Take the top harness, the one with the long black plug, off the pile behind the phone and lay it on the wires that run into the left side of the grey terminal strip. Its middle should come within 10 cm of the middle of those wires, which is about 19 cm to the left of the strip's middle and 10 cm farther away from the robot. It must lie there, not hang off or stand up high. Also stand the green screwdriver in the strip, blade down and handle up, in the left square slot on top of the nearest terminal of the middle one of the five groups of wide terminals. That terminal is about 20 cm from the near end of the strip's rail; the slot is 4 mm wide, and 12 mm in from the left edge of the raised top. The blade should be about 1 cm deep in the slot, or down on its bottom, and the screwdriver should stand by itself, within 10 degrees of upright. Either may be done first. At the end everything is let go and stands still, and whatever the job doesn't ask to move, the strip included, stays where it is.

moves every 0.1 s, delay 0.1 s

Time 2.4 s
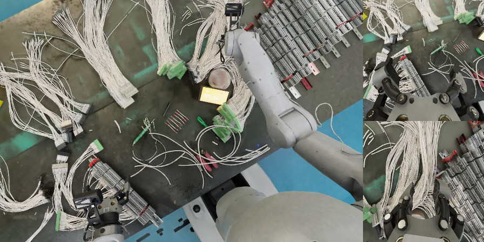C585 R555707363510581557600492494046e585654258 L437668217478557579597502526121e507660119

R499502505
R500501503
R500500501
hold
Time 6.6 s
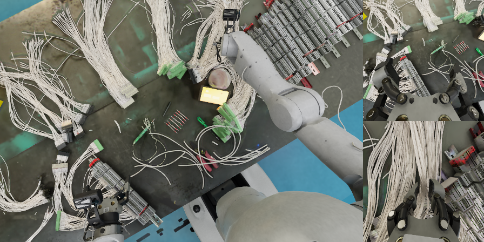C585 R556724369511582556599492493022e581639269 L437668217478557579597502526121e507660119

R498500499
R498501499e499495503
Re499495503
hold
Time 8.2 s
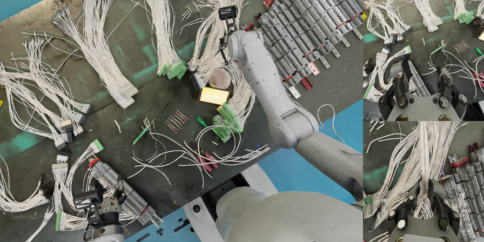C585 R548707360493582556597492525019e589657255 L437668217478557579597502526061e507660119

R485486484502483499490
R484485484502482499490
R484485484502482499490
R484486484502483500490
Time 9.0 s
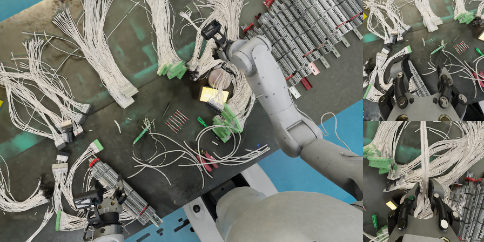C585 R534699343467582546572491568019e595663249 L437668217478557579597502526061e506660119

R485486483502483500490 L515496526500516502500
R485489481502483499490 L517495532500519503500
R485491480502482499490 L517495532500518503500
R486494478502482500490 L518495533500518503500
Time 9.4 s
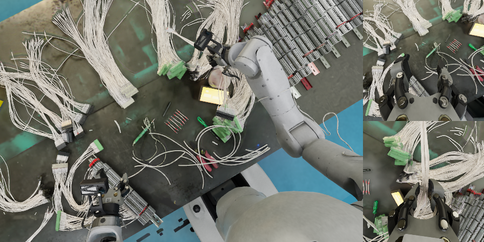C585 R526695334456582537552490585019e597663249 L443667227493556582600504505061e496660121

R488496477502483500490 L517495533500519503500
R489498475502482500490 L517496532500519503500e456491513
R488498475502482500490e515499505 L517496532500518503500e455488513
R489498476501484500490e516498508 L519498531499518503500
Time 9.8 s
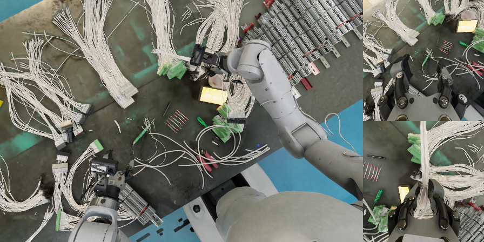C585 R519694321446581522524489597019e601664249 L451665242515556581597509476061e480658128

R491498478502484499490 L521499530499518503500
R494497487502489499490 L514500520500512502500
R494497488502490500490 L515502519500510502500e478490511
R492497485501488501490e515492515 L521506523500512502500e475488514
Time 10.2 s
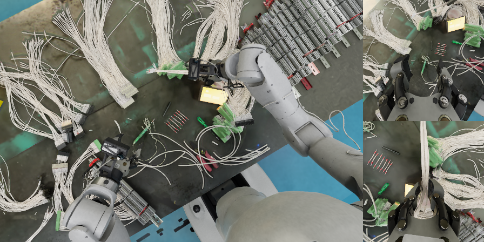C585 R516694313443581512505488599019e605663251 L459665252530557577590511457061e469655136

R492498485501489500490e518490518 L520507521499512502500
R496499489503490498490 L521507520499512502500
R493498486502488500490 L524507523500512502500
R491497484501488501490e510490515 L526508524500512502500e485491524
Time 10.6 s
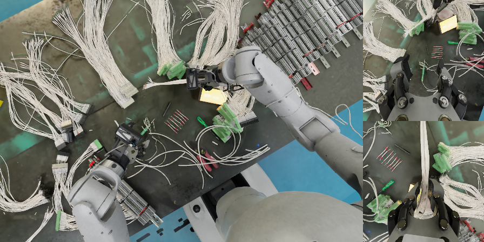C585 R513694306442581504489488599019e608661255 L466668259539558571581514443061e463653142

R492498485501489500490e511487519 L527507524500512501500e482488524
R495500488502489499490 L523509522499513503500
R494499488502489500490 L523508521500512502500
R495498493501493500490e506489514 L515504515501507501500
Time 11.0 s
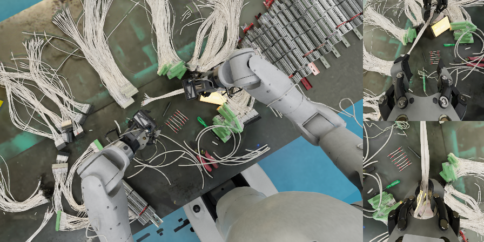C585 R509694299442581494472487595019e610658260 L477671268550560563570515430061e459650153

R495498494501495500490e508486516 L512503512500505501500e488488512
R499499498502495499490 L512503511500506501500e484484512
R498499496501495500490 L510505509499506502500
R497498497501496500490 L508505508499505501500
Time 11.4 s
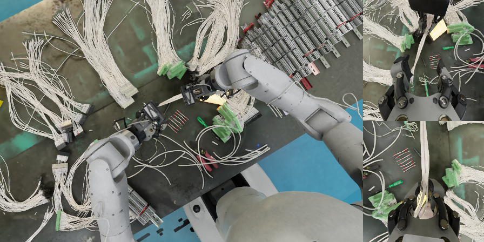C585 R508694295443581489464487592019e612654264 L482672274555560558563516424061e456647159

R497498497500497500490e505489512 L508503508500504500500
R497498498500497501490e506487513 L506502506500503501500e490488507
R501500503 L505502504e489487505
R501500502502499500490 L502503503500502501500
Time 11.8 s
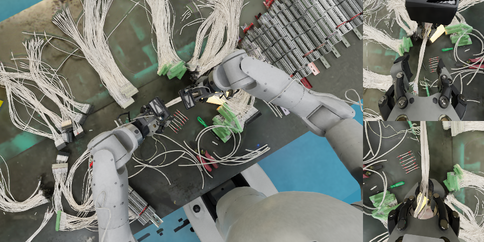C585 R506694292443581486459487590019e612652267 L486673276558560555559517421061e454645163

R499499500501498500490 L503503504500502501500
R498498499e504488511 L504502504500502501500e492489506
R498498500501499500490e505486512 L505501504e489485505
R502499504 L499502501
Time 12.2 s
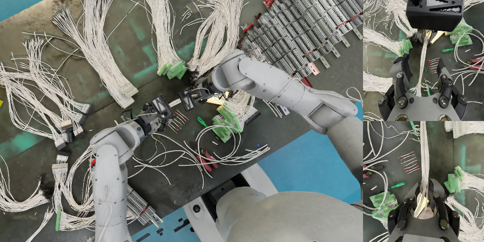C585 R506694291444581485456487589019e613650268 L488674278558560554556518419061e452641165

R501498504
R500497503
R499497503
R499497503
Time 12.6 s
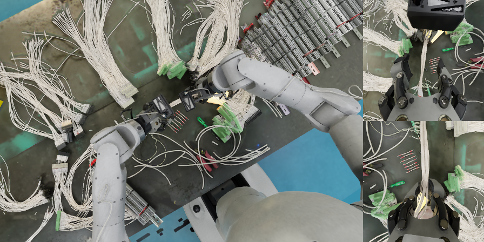C585 R506694291444582485456486589019e613648270 L488674278558561554556518419061e450640165

R500499502
hold
hold
hold
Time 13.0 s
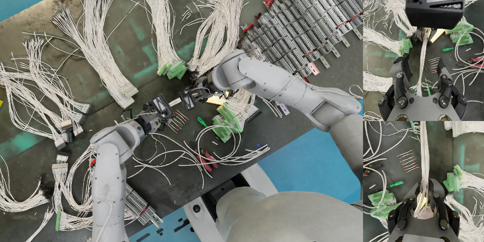C585 R506694292444582485456486589019e613648270 L487674278558561554556518419061e450639166

hold
L500514506500505500500
L501525511500508500500
L502522510499505499500
L501518507499504501500
L502517507499505501500
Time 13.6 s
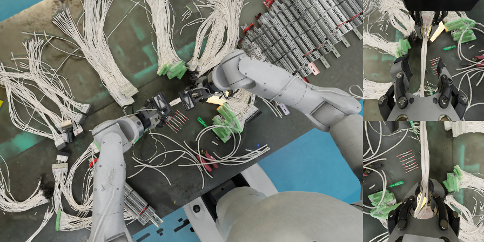C585 R506694292444581485457486589019e613648270 L487682281563560550550517415061e450637172

L503517506499505500500e499488517
L501513505500503501500
L501510503500502501500
L504507503
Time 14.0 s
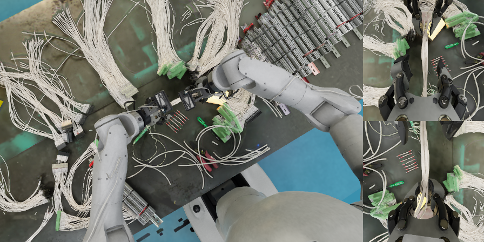C585 R506694292444581485457486589019e613648270 L487688284565561546546517413061e450634177

L504506503e497489508
L505506502e495486508
L501507500
L502506501
